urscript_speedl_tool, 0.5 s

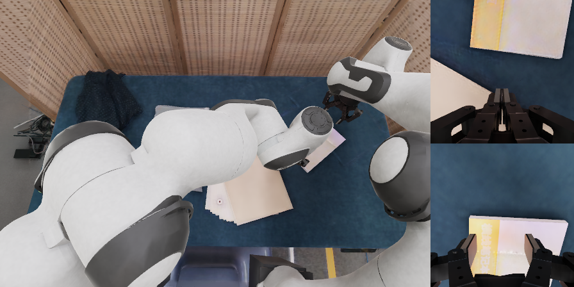R 443 787 416, -8 99 -12, 68 -3 -73, 52. L 245 769 245, 9 99 7, 72 -2 -70, 2. Camera 858, -1 93 36, 100 1 0

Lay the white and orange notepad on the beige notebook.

speedl(in_tool([0.026, 0.031, -0.004, 0.00, 0.00, 0.05]), a=5) # right
rq_move(99) # right
speedl(in_tool([0.029, 0.013, 0.006, 0.00, 0.03, 0.08]), a=5) # left
rq_move(255) # left
